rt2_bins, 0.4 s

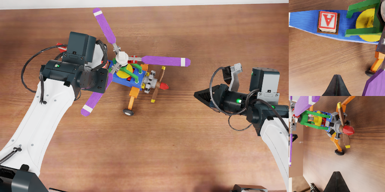R 301 -140 173, 42 76 -49, 0 -54 -84, 0. L 361 159 174, 39 -9 -92, -24 -97 0, 0. Camera 24 20 904, 36 0 -93, -3 -100 -1

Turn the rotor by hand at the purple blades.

0 128 128 128 128 128 128 255 116 114 130 128 127 116 255
